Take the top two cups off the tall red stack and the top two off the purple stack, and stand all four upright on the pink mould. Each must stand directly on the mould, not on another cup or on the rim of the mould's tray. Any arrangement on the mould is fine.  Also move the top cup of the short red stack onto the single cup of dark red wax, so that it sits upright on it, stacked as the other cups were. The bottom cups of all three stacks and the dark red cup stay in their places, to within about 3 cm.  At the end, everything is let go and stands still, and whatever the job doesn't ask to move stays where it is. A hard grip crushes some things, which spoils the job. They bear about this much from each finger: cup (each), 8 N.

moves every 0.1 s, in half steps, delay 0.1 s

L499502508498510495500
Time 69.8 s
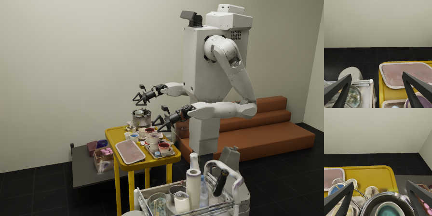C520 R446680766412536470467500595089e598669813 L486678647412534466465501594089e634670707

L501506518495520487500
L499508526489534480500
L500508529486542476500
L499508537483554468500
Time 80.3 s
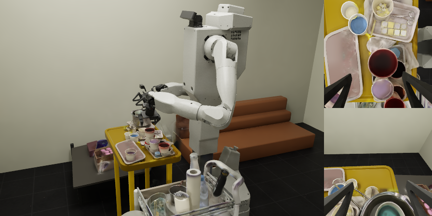C520 R446680766412536470467500595089e598669813 L476695697488594532594501534089e578658630

L507516514e514522528
L502514505e511522529
L501510507
L504506506
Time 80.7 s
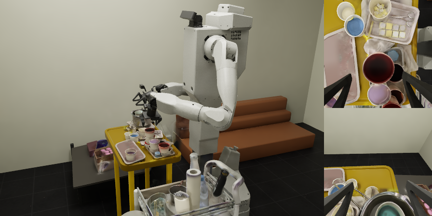C520 R446680766412536470467500595089e598669813 L477698699487594531594502534089e580661634

hold
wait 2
L498514504
L496528505
L498544510502500496500
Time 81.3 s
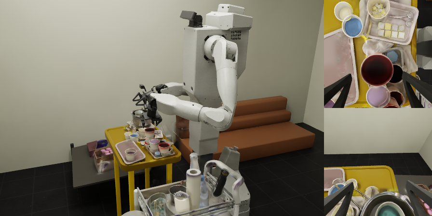C520 R446680766412536470467500595089e598669813 L477700699487594531594501534089e580662635

L498550514e512528542
L497544512e513528545
L499534517
L502522514503500499479
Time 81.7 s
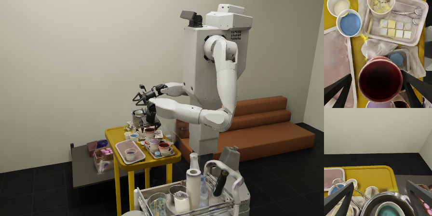C520 R446680766412536470467500595089e598669813 L476708701488594532594500534089e582666641

L498512504502500501479
L498506499502500501490
Le505508513
Le504506511
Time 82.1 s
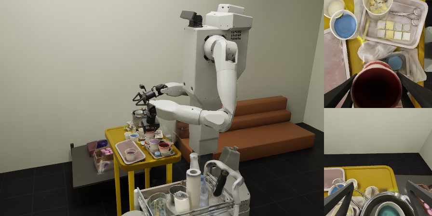C520 R446680766412536470467500595089e598669813 L476711702488594533594500534067e582667643

L500500504
L500500504500500500495
L499500502500500500495
hold
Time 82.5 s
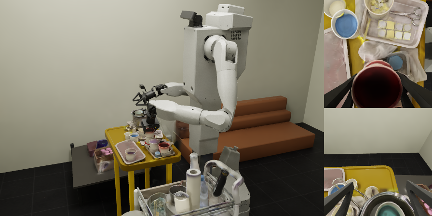C520 R446680766412536470467500595089e598669813 L476711702488594533594500534065e583668644

Le502506510
Le502506510
hold
hold
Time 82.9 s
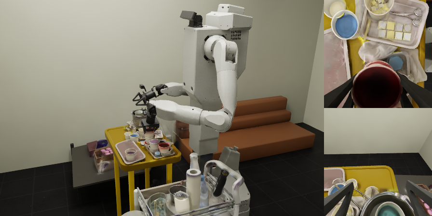C520 R446680766412536470467500595089e598669813 L476711702488594533594500534064e583668645

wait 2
L500488500
L502474501
L484462491
L465454484
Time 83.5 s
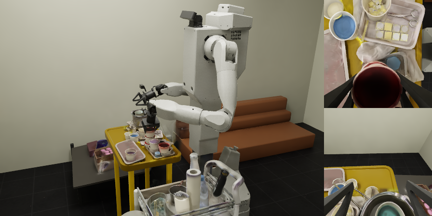C520 R446680766412536470467500595089e598669813 L477709703490594534594498533064e582668645

L429470468e445496506
L403486457e430496515
L391498455
L393500461498500504500
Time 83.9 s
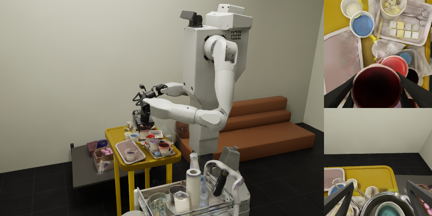C520 R446680766412536470467500595089e598669813 L465707696490594533594498534064e573667646

L396498462
L399494466
L413494470
L424496474
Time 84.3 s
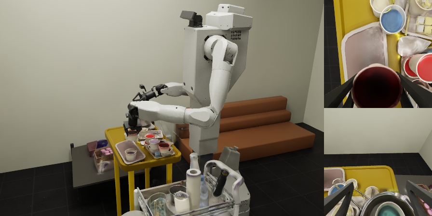C520 R446680766412536470467500595089e598669813 L447709688490594532594499534064e559664648

L448502483e453480501
L463508490e468484499
L480506495
L490506498
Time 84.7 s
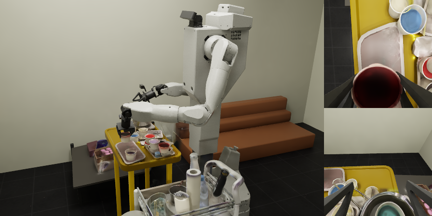C520 R446680766412536470467500595089e598669813 L438711685489594532594500534064e551661649

L496502500
L497496503
L496494505
L496494505
L496494505
L497494503
L497496503
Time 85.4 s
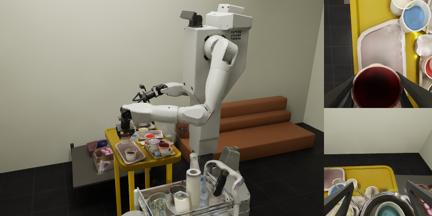C520 R446680766412536470467500595089e598669813 L437712684489594532594499534064e550661650

L497496501
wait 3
L498510499
L497524501
L498536504
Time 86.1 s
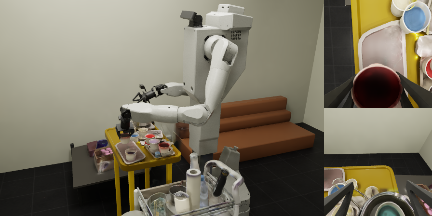C520 R446680766412536470467500595089e598669813 L437712684488594532594500534064e550661650

L502546505499498497500
L504546506
L504544506
L505536504
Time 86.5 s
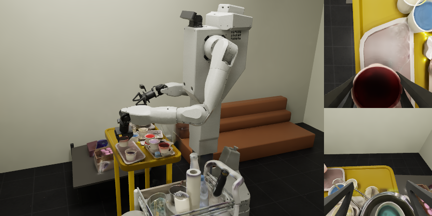C520 R446680766412536470467500595089e598669813 L434718684487594531594501535064e549662652

L506530505
L507522503
L505516502
L505512502498502499515
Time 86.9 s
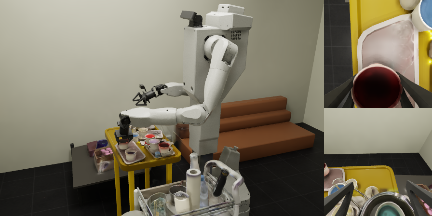C520 R446680766412536470467500595089e598669813 L434722684488594531594500535064e548662654

L506508501498502499515
L505508502498500499509
L506508501
L506508501
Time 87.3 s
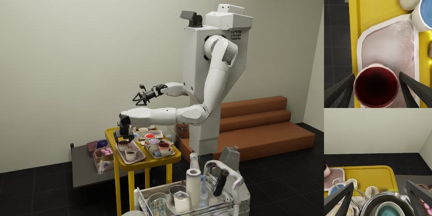C520 R446680766412536470467500595089e598669813 L434722685487594531594501535078e548662654

L506506501
L506506501
L503504499
hold
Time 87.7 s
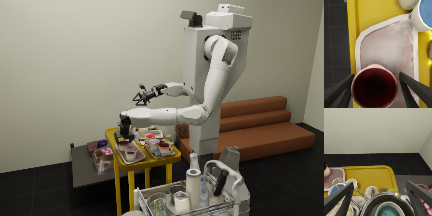C520 R446680766412536470467500595089e598669813 L435723685488594531594501535078e549663654

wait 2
L500478500
L500458500
L499428502
L502414496
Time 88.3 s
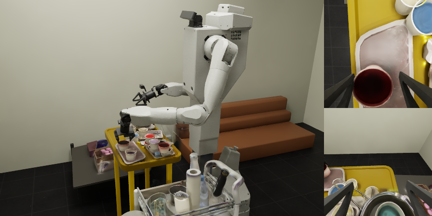C520 R446680766412536470467500595089e598669813 L436719687489594532594500535078e550662653

L542428508499500502512
L581446521501500503512
L616480535502502501506
L638516540
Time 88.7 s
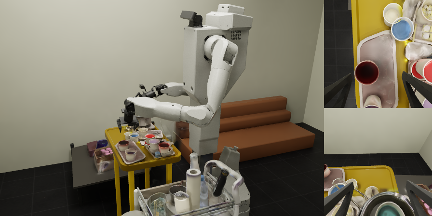C520 R446680766412536470467500595089e598669813 L444702690485593532594503535088e557662647

L630522539
L610510534
L585506525
L566504519
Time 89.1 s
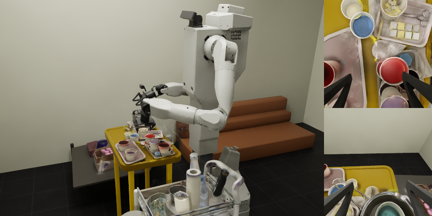C520 R446680766412536470467500595089e598669813 L469706698489594533594499534089e576666644

L545512512501500498500
L532520506
L515520500
L509516500e517512521
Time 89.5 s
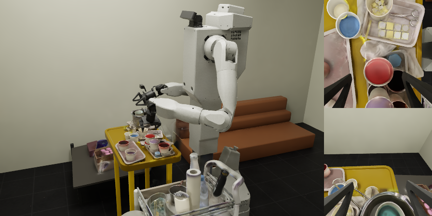C520 R446680766412536470467500595089e598669813 L476707701489594533594499534089e583667643

L500508500e509512519
hold
L502502510
hold
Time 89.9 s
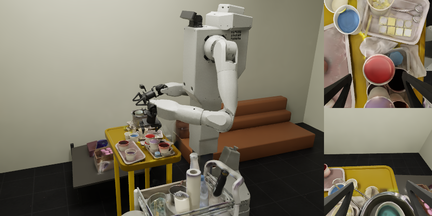C520 R446680766412536470467500595089e598669813 L476709699488594531594500535089e584668645

hold
hold
L500514504
L499528506
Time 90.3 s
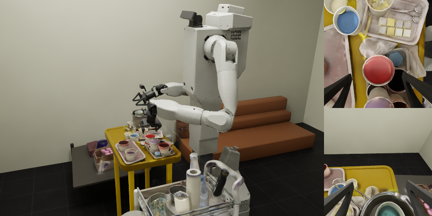C520 R446680766412536470467500595089e598669813 L476709700488594532594500534089e585668646

L500544509
L503552512500502500500
L503546512e513516534
L504536511e513516534
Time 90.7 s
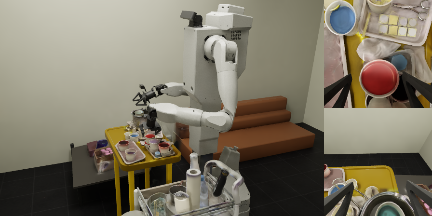C520 R446680766412536470467500595089e598669813 L476717701488594532594501533089e585670649

L500524509502498501478
L500514504500500500478
L499506497500500500490
L498502495
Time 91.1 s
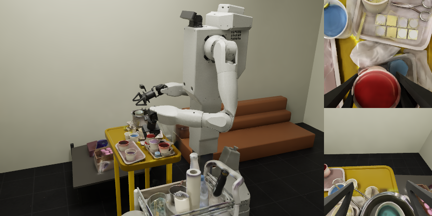C520 R446680766412536470467500595089e598669813 L477721703488594533594500533066e587672653

L498500495
L498500495
L498502495497498501495
L497500497499498502495
hold
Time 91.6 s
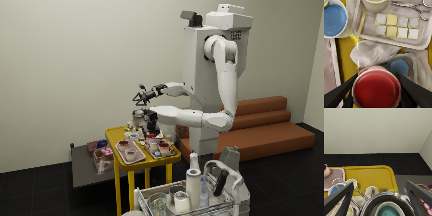C520 R446680766412536470467500595089e598669813 L477722703488594533594500533064e587672653

hold
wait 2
L500488500
L502474501
L496452500
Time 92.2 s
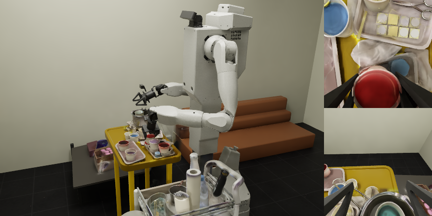C520 R446680766412536470467500595089e598669813 L477721703488594533594500534063e586672653

L487436501
L452438498497502501500
L417440500497504503500
L386454499498504504500e392490520
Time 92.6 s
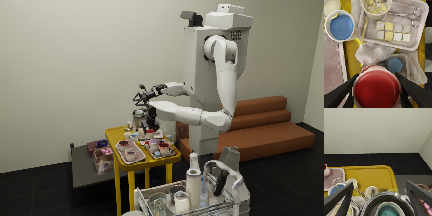C520 R446680766412536470467500595089e598669813 L474712703490594533594498533063e581671652

L378472509501504503500e387490532
L384486514501506503500
L391488513499506502500
L410490510
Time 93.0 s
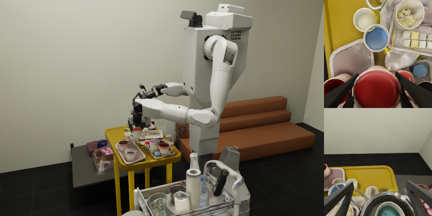C520 R446680766412536470467500595089e598669813 L452710703490594532595499531063e562669656

L423490511501504503500
L445498510
L461506509e461484504
L481510507e477488496
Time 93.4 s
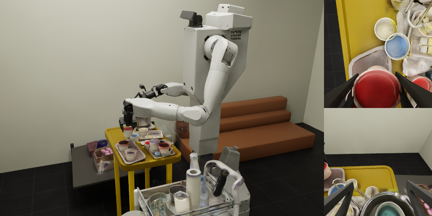C520 R446680766412536470467500595089e598669813 L439709705490594532596500529063e550666661

L492508503
L493500497
L496496498
L496494498
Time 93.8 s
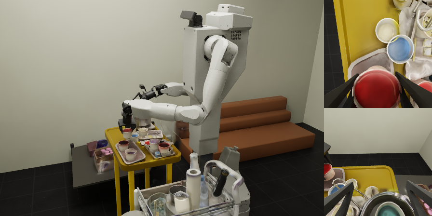C520 R446680766412536470467500595089e598669813 L438712706491594532596499528063e548665661

L496492500
L496492500
L496492500
L496494500
L497496501
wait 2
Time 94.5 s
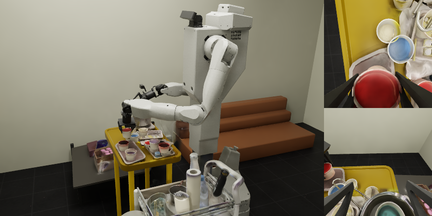C520 R446680766412536470467500595089e598669813 L438712705491594533596500528063e548665661

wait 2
L500512500
L500524500
L502538501
L504550502
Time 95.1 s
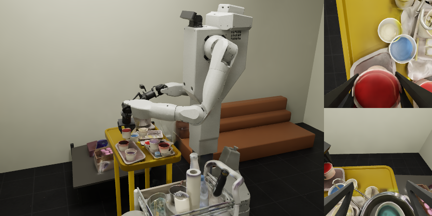C520 R446680766412536470467500595089e598669813 L437713705489594532596501528063e548665661

L504546506502500496500
L505544509
L506536507
L505528504
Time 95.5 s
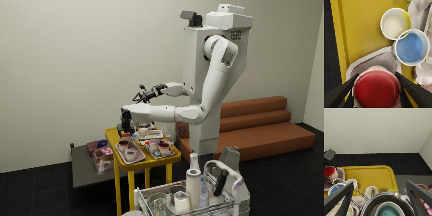C520 R446680766412536470467500595089e598669813 L436721704490594532596500528063e547665663

L504518506
L504512506
L504506506500500500516
L505506504500500500516
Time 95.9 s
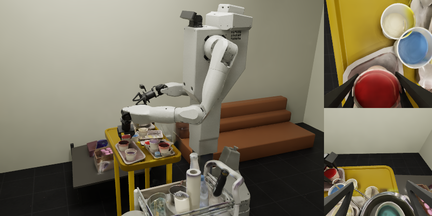C520 R446680766412536470467500595089e598669813 L436724704491594532596500529066e547666664

L505506502499500497509
L505508502
L503506503
L503502503
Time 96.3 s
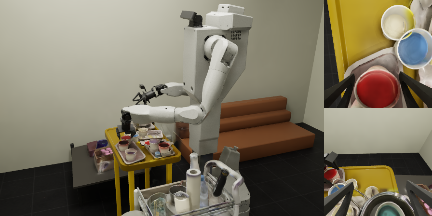C520 R446680766412536470467500595089e598669813 L436723705490594532596500528078e547666664

hold
L503504499
L503504499
hold
L502480501
L500460500
L499430497
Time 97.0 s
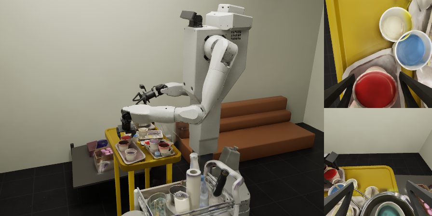C520 R446680766412536470467500595089e598669813 L437722706491594533596499529078e547665664

L501414494
L534422467498500504511
L568436447498498505511
L596468427499496502507
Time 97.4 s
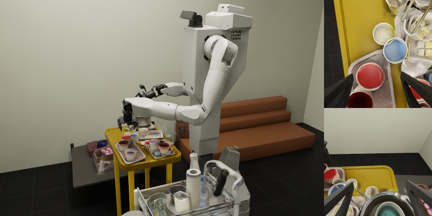C520 R446680766412536470467500595089e598669813 L441705705490594534596500528085e551665657

L620510424499496497500e616502418
L628522430500496496500e623496422
L628512430499496497500
L614504433498494499500
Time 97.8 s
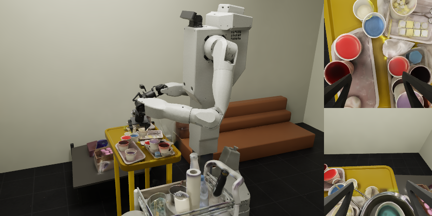C520 R446680766412536470467500595089e598669813 L462704692490594533595500530089e570665643

L600506438
L583510456
L570512466500498500500
L548516476
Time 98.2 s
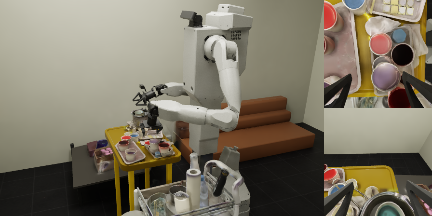C520 R446680766412536470467500595089e598669813 L480705681488594532594500534089e589662634

L534522482
L516520494
L505514498
L499506497
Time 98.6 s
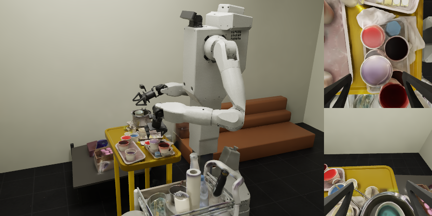C520 R446680766412536470467500595089e598669813 L486708679488594532594500534089e597661633

hold
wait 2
L499514502
L498528504
L499542508
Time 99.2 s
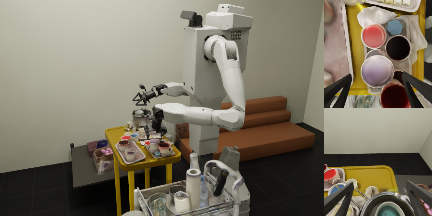C520 R446680766412536470467500595089e598669813 L485710678487594532594501534089e597662634

L498550510
L500544511
L500534509
L498520504500500500480
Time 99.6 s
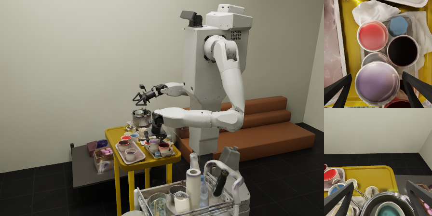C520 R446680766412536470467500595089e598669813 L485719680488594533594500534089e597664637

L497512501500500500480
L500506500500500500490
hold
hold
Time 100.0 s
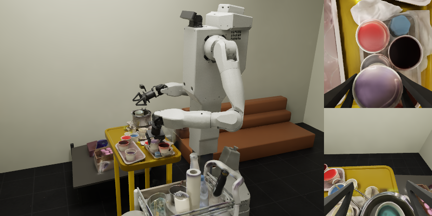C520 R446680766412536470467500595089e598669813 L484721680488594533594500534068e596664638

hold
L498500499500500500495
L498502499500500500495
hold
hold
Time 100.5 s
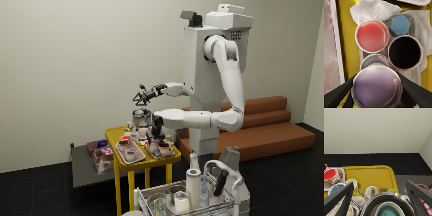C520 R446680766412536470467500595089e598669813 L484721680488594533594500534064e597664638

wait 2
L500488500
L500476500
L496458498
L492444499
L463440490
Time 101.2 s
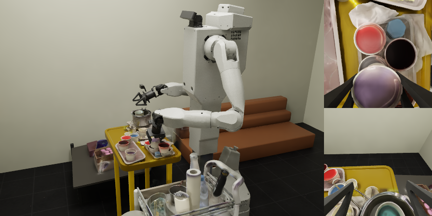C520 R446680766412536470467500595089e598669813 L485718682489593534594498534064e595664638

L433440483
L406454480
L396472482498498504500
L401486486
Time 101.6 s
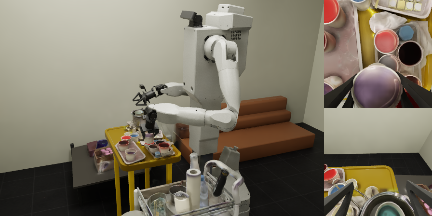C520 R446680766412536470467500595089e598669813 L473709678489594533594499535064e585663636

L408488489
L421492491499498502500
L432494491
L453500497
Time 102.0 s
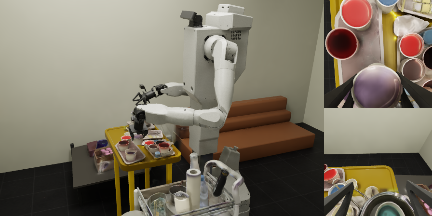C520 R446680766412536470467500595089e598669813 L457710675488594532593499536064e571663639

L470508498e470490499
L486508498e485492493
L494504499
L495498496
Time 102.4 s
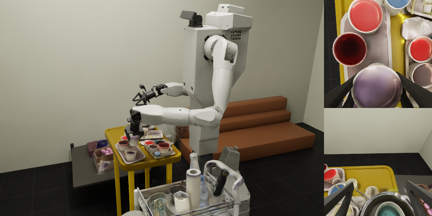C520 R446680766412536470467500595089e598669813 L452712676489594532594499535064e565662641

L496494498
L497492497
L497492497
L496492498
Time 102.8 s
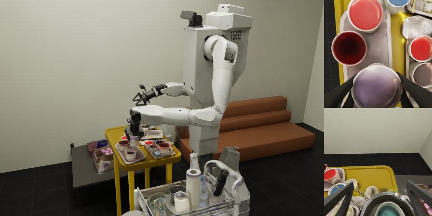C520 R446680766412536470467500595089e598669813 L452713675489594532594499535064e565662641

L498494499
hold
hold
hold
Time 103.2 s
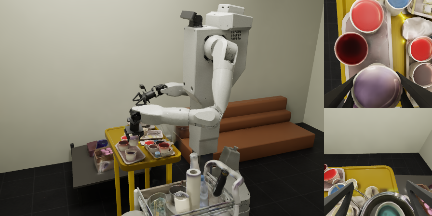C520 R446680766412536470467500595089e598669813 L452712675488594532594500535064e565662641

hold
L500512500
L499526502
L501540503
L505548504
L504546511
